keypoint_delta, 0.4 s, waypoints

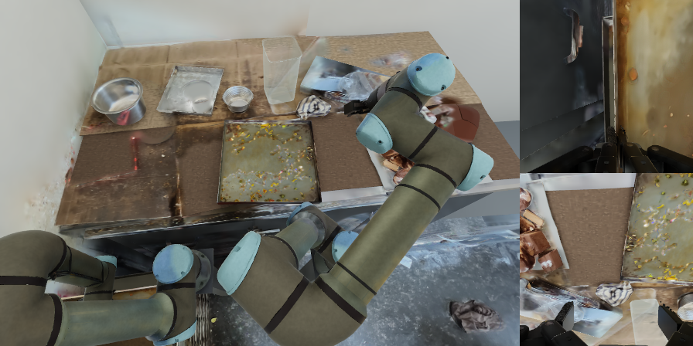R 304 608 522, -2 88 47, -100 1 -5, 88. L -607 1098 44, -4 93 36, 11 36 -93, 4. Camera 1321, -2 89 46, 100 2 0

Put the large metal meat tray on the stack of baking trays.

L493599571505507450506519444
